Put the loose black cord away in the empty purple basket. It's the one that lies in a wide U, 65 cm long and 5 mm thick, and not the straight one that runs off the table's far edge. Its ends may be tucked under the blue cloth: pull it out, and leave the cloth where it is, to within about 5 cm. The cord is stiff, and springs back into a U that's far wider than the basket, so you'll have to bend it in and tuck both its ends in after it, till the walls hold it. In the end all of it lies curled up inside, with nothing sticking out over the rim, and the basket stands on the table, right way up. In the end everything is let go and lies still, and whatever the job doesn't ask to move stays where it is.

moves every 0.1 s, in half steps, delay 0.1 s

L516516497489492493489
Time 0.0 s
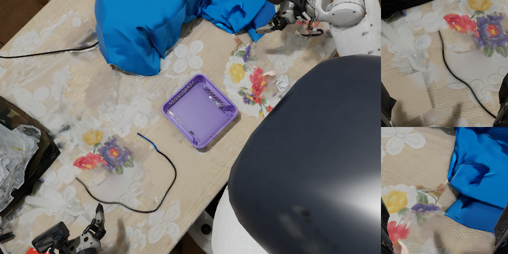C581 R551698370424560525532501595121e627679283 L423694219455560567583500556121e521678147

L533530496479484484489
L547532504476484480482
L544530503478486482488
L543530506479486481482e481502495
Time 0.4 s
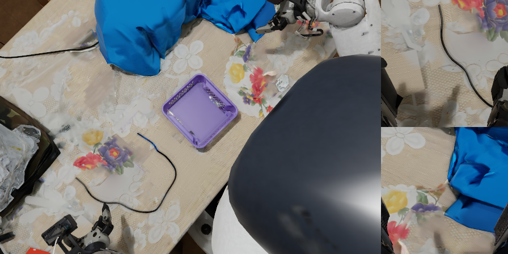C581 R551698370424560525532501595121e627679283 L430702217456576549575501566100e520679148

L542530505480484478487e467500488
L544530503480486478482
L541530503480486478488
L541530506481486477482e361440404
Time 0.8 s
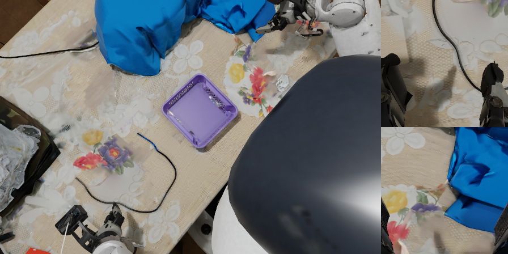C581 R551698370424560525532501595121e627679283 L439709217465589531565499576078e510676144

L540536499478486476487
L537538488475488479482
L538536490477488478488
L537536491480486475482e384434506
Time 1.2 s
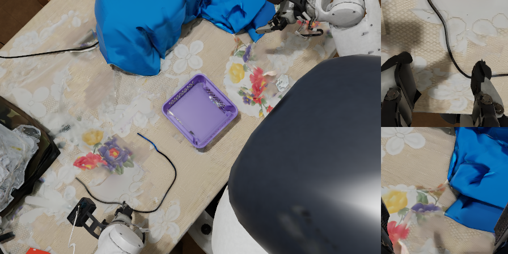C581 R551698370424560525532501595121e627679283 L449716217481597515554498584056e483663133

L532538492481484477487
L525542496484482480484
L524542498488484482490
L516534497493486488494
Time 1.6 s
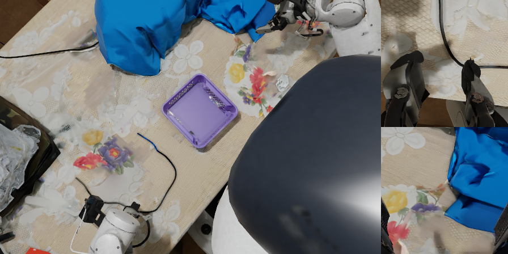C581 R551698370424560525532501595121e627679283 L455724215495600503544500590035e470658136

L513530500497488493500
L507528499497488497500
L503524500496488498500
L503520500496490498500
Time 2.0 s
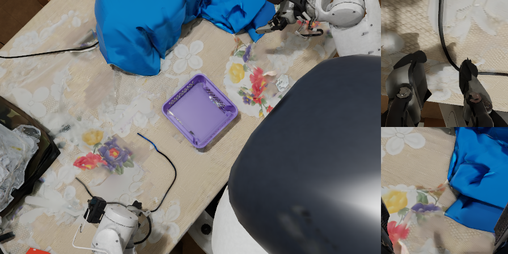C581 R551698370424560525532501595121e627679283 L457730215499600502537498593034e472661137

L503514500497492500500
L503512500497494500500
L503512500497494500500
L503512500497492500500
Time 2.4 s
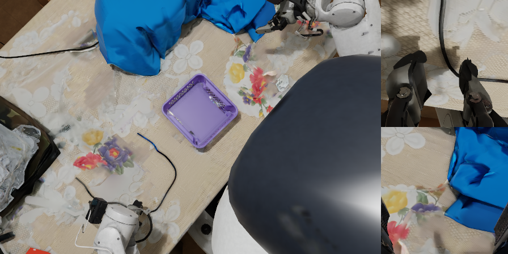C581 R551698370424560525532501595121e627679283 L457733215499600502534499594034e475664138

L503512500496492498500
L503508500496494498500
hold
hold
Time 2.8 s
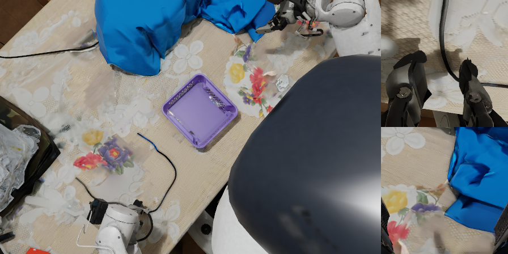C581 R551698370424560525532501595121e627679283 L457735215500600502532498595034e477666139

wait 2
L500506500500500500500
L499510498
L499512498
L500508500
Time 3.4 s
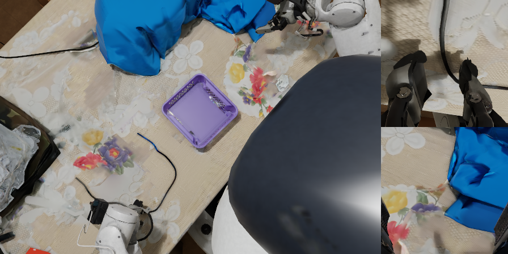C581 R551698370424560525532501595121e627679283 L457736215500600502531499595034e477666139

L502508499497500500500e491496502
L500510500e488496502
L499510498
L499510498
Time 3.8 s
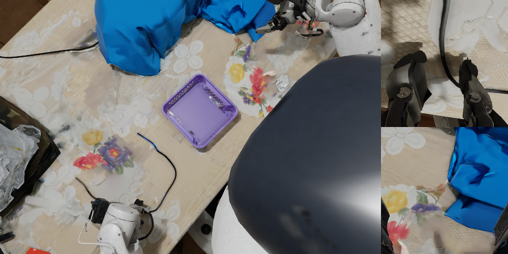C581 R551698370424560525532501595121e627679283 L457738215500600501531499595034e477666139

L500510500
L503512500
L503512500e492494499
L503512500e489492499
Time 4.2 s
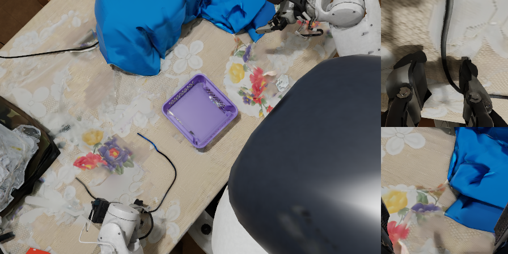C581 R551698370424560525532501595121e627679283 L457740215500600501531499595034e477667140

L500500500
hold
hold
hold
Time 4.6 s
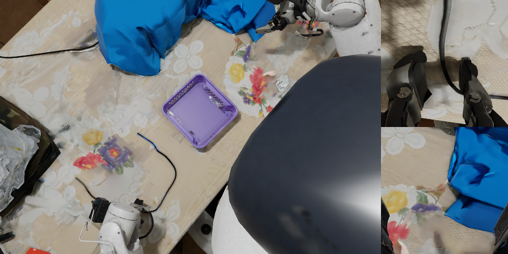C581 R551698370424560525532501595121e627679283 L457740215500600500531500595034e476666140

L501502502502500499467
L501504502502500499467
L500504500500500500481
hold
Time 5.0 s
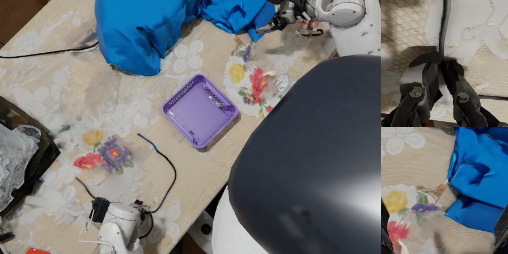C581 R551698370424560525532501595121e627679283 L457740216500600501531499595005e477666140

hold
hold
L494472502500506500497
L488442504500512500497
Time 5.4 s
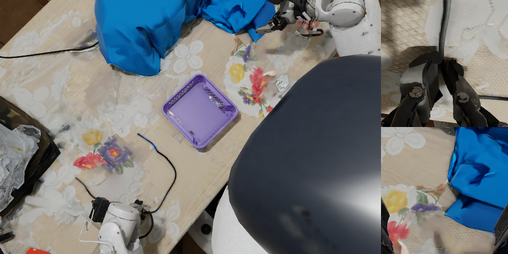C581 R551698370424560525532501595121e627679284 L457739215501600500532499595005e475665140

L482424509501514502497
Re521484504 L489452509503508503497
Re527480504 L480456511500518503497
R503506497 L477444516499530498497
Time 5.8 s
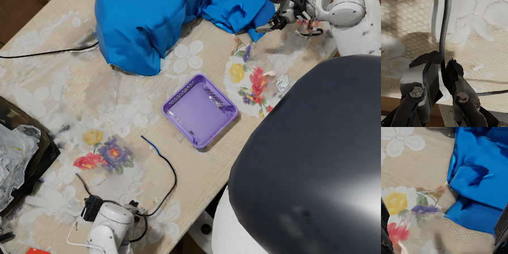C581 R551698370424560525532501595121e628678284 L455728217503600501542498591005e467658140

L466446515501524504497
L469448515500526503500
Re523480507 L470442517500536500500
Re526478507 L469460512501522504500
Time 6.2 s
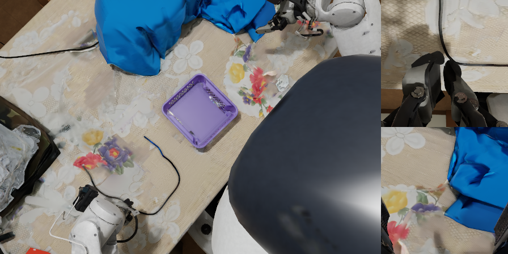C581 R551698370424559525532501595121e630677284 L449717220503600500561498579000e457649142

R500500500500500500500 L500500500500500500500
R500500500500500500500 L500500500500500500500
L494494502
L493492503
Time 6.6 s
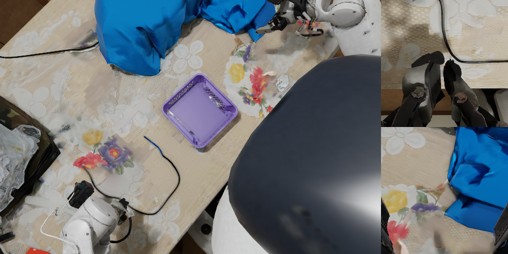C581 R551698370424560525532501595121e632675285 L448715220501600500563499578000e454646143

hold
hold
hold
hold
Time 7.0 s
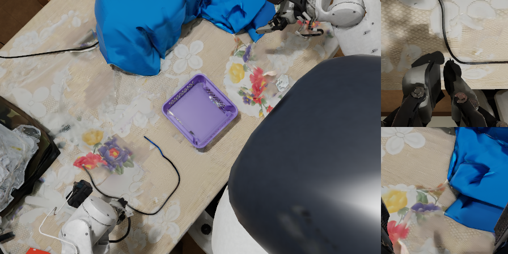C581 R551698370424560525532501595121e632675285 L447715220501600500563499578000e454646143

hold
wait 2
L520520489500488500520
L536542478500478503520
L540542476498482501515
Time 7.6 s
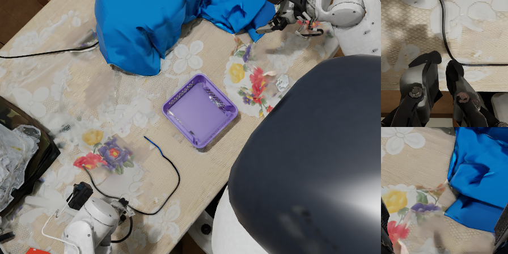C581 R551698370424560525532501595121e632675285 L450719219500600501556499583018e456647141

L530542483500484500514e517512486
L521542488500484500512e537540488
L523540487499486498507
L519530492500488497500
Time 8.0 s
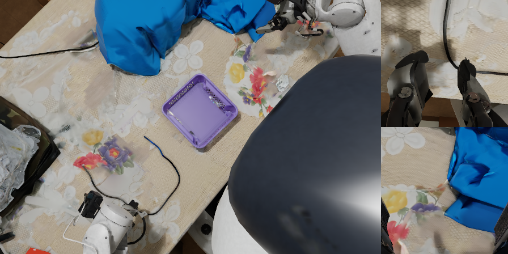C581 R551698370424560525532501595121e632674285 L455727216499600501547500588032e462652139

L512526496499492498500
L503524497499494498500
L504522499500494497500
L500520500
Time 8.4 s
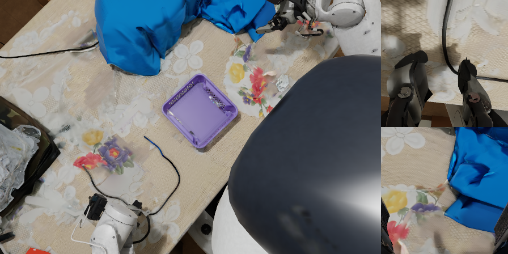C581 R551698370424560525532501595121e632674285 L456731215499600500543500590032e467658138

L503516500500496500500
L502514499
L502516499500496500500
L500516500
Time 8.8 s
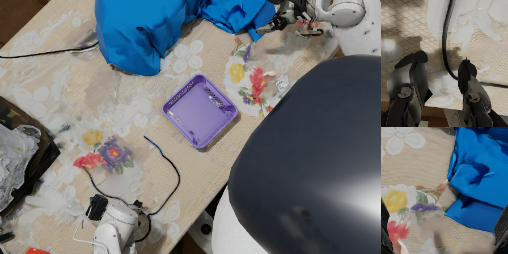C581 R551698370424560525532501595121e632674285 L456734215499600500541500591032e468659138

L500512500500496500500
L500506500
hold
hold
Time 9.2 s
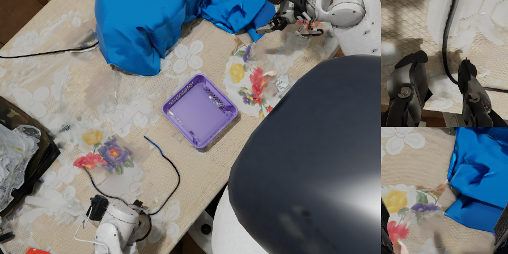C581 R551698370424560525532501595121e632674285 L456735215499600500540500592032e469660139

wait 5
L500506500
L500510500
L500512500
L502510499
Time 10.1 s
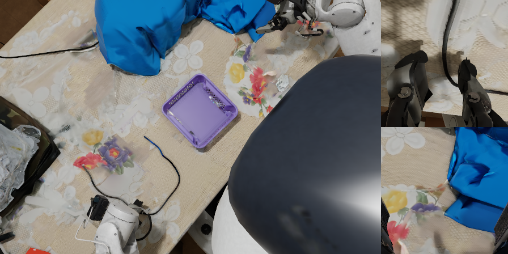C581 R551698370424560525532501595121e632674285 L456737215499600500539500592032e470661139

L502510499
L502512499e493496501
L500512500e491494502
L497508497
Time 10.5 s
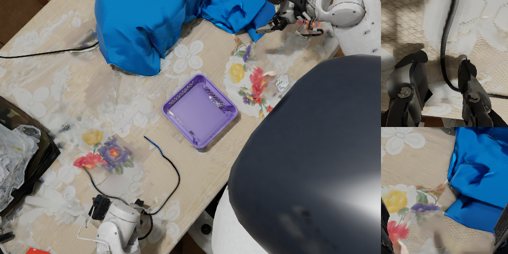C581 R551698370424560525532501595121e632674285 L456739215500600501539500592032e470661139

L497508497
L499510498
L502510499
L500500500
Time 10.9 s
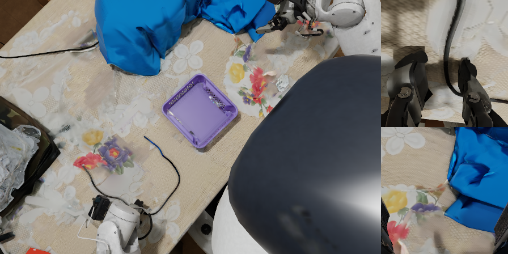C581 R551698370424560525532501595121e632674285 L456740215499600500539500592033e470661139

hold
L500500500
hold
L500500500500500500468
L502502499500500500468
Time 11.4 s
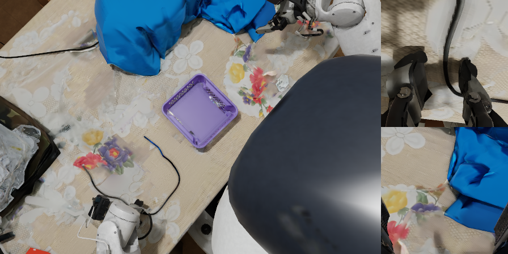C581 R551698370424560525532501595121e632674285 L456740215499600500539500592019e470661139

L502502499500500500482
hold
hold
hold
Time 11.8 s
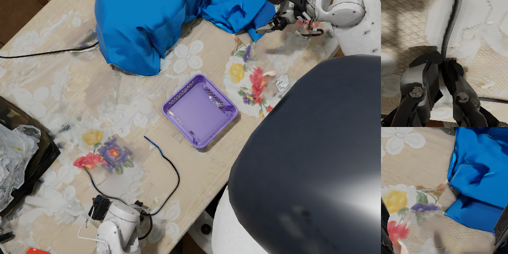C581 R551698370424560525532501595121e632674285 L456740215499600501539500592005e470661139

L500488500500502500497
L497476500500504500497
L496468501500506500497
L495468504
L495480504
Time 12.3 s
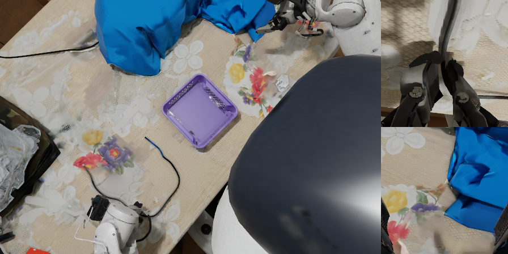C581 R551698370424560525532501595121e632674285 L456735215500600500542500591005e468659138

L497492503
L498496501
L498496501e491492502
L497496503
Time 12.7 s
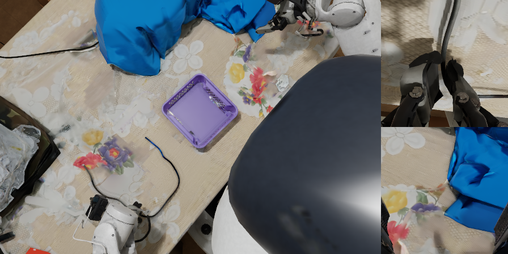C581 R551698370424560525532501595121e632674285 L456734215500600500542500591005e467658138

L497498503
hold
hold
hold
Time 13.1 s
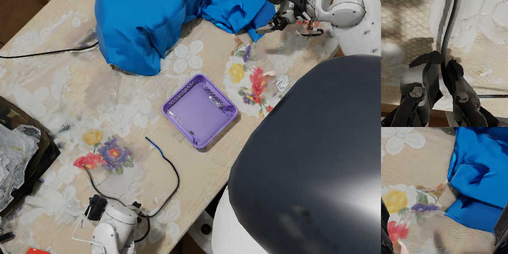C581 R551698370424560525532501595121e632674285 L455734215499600500542500591005e466657138

L494472505500514500497
L485442510500526500497
L479452509501518502497
Re514486504 L476456512500522500497
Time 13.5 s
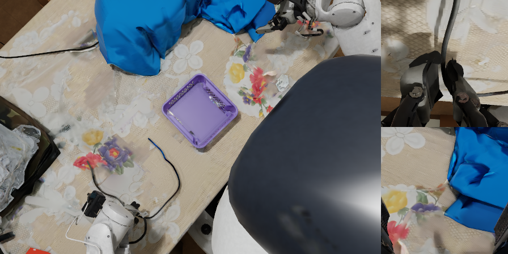C581 R551698370424560525532501595121e633674285 L453727216500600501552500585005e462653139

Re517484505 L473444514499532498497e454454516
R502504499 L461438521500536503497e445444521
L457442520498536504497
L462446520498536501497
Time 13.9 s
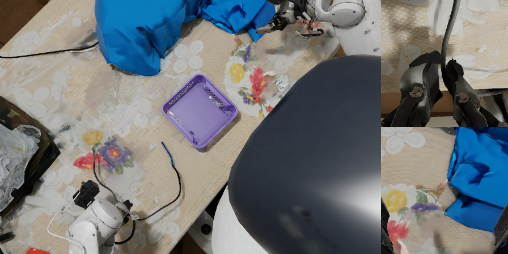C581 R551698370424560525532501595121e634673285 L449716220502600499572499569005e454644143

L459446520498536501497
Re517482505 L462452523498534501497
Re519480505 L462456523497534503497
R503502497 L466464525497536503497
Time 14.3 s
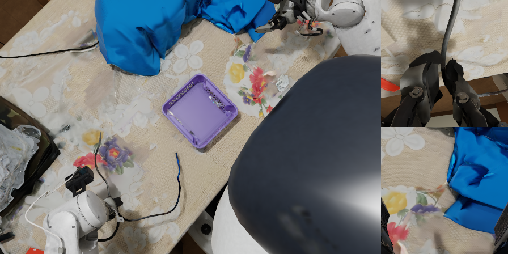C581 R551698370424560525532501595121e636671286 L443706224503600498588499547005e446635149

L466468528498536501497
L471474531497534500497
L471478531496534501497
L474482531497536503497
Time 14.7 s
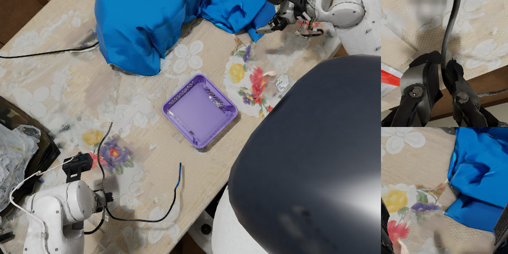C581 R551698370424560525532501595121e637670286 L438701230502600495598499521005e441628156

Re512486506 L475486533498536501497
Re514484504 L478490533497536500497
L478492533497534500497
L479492535496534501497
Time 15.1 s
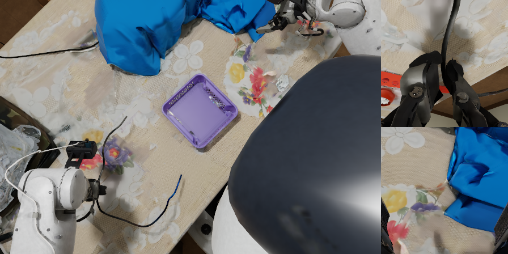C581 R551698370424560525532501595121e638669287 L433699237500600493600499494004e438624165

L482492535497534503497
L486492537497536503497
L492494538497536500497e494474546
R500502472497488493491 L498494542498536501497e493472549
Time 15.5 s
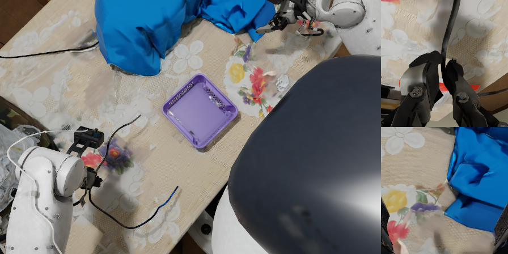C581 R551698370424560525532501595121e639667287 L432698244498600491594499467004e437621174

R502506442496476485491e533458512 L500494544498534504497
R503506433498472481485e534452514 L512496550497536503497
R506508431496470480490 L519498552497536503497
R506504434498470481485 L527498555497536503497e503474562
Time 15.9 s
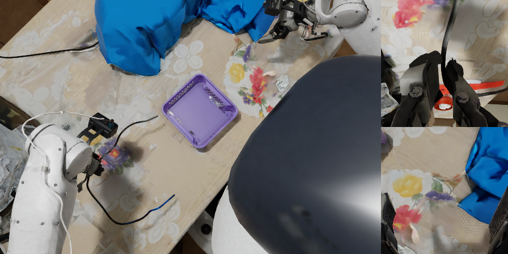C581 R552699357428569509514502599104e644661289 L434697254494599491582500443004e436617184

R506504434498472481490 L532498556497536503497e507466566
R506504434498472481486 L534496558498536504497
R506504434501470482490 L535498559498536504497
R503504462501482489494e514466514 L523500535498520501497
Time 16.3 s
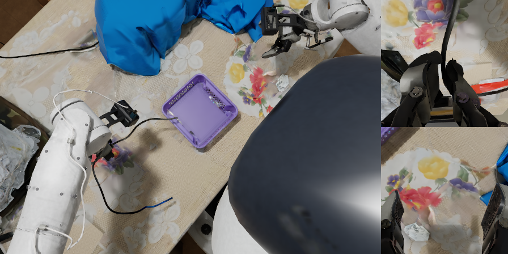C581 R553700343438578494493502600087e647654292 L441696266489599491564500423004e438614196

R501502463502484490490e514464514 L525502537500518500497e514472543
R507506451503478485491 L532502549498526501497e520468556
R505504458501482489495 L525498541498524504497
R504502463500484490490 L527500540500518503497
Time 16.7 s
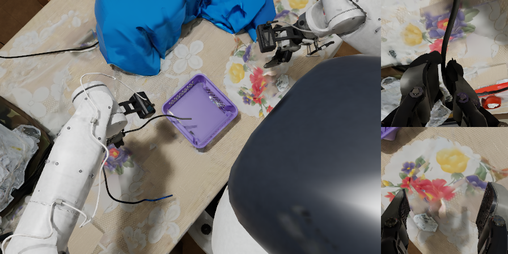C581 R553701335445583487481502598078e649648295 L448697274488599492551500414004e442610207

R505502458503482487491 L538504547500518503497e526482554
R502502455504480489494 L547506552498520501497e532476562
R503502456504480489490e504470520 L542504549498516504497
R503504456503480487491e502466524 L542506549500512503497
